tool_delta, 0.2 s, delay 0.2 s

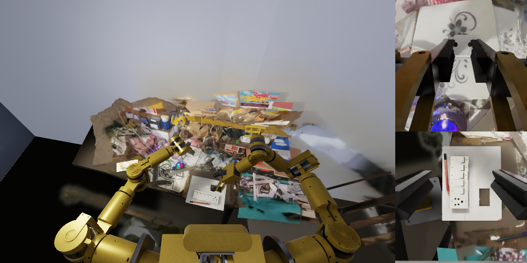R 103 973 462, -43 90 10, 21 -1 98, 70. L -39 1136 781, 21 90 39, 88 0 -48, 19. Camera 1198, 1 75 66, 100 -1 0

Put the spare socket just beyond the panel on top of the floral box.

R500499502500500500501 L499501506500500501489
